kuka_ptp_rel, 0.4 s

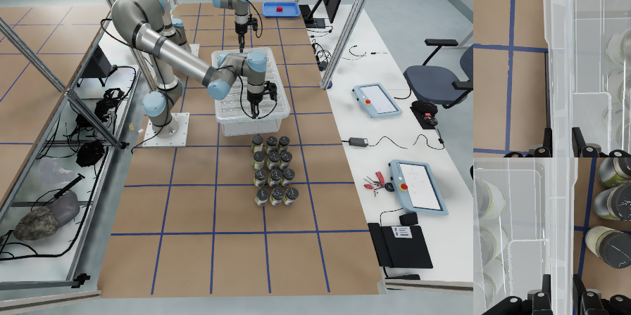R joints 69 -87 109 -114 -90 -26, 507 -423 192, 1 -1 -100, 9 -100 1, 23. L joints -103 -95 -108 -67 90 -19, 455 132 191, 0 0 -100, 10 -100 0, 23. Camera 427 -1133 997, -1 50 -87, 100 -1 -2

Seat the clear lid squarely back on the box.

R: PTP_REL {A1 -0.01, A2 -0.16, A3 -0.07, A4 0.07, A5 0.10, A6 -0.02}
R: GRIP(43.9)
L: PTP_REL {A1 0.02, A2 -0.08, A3 0.29, A4 -0.34, A5 -0.41, A6 0.01}
L: GRIP(43.9)
